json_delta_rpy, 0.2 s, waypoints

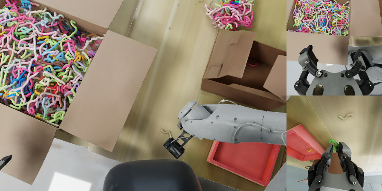R 325 -164 110, 3 -1 -100, 70 71 2, 16. L 247 455 331, 75 -29 -60, -35 -94 2, 121. Camera 186 4 1259, 22 -1 -98, -2 -100 0

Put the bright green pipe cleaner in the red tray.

{"right": {"position": {"x": -17.4, "y": -171.0, "z": -22.3}, "rotation": {"roll": 0.9, "pitch": 0.3, "yaw": -23.8}, "grip": 0.00}}
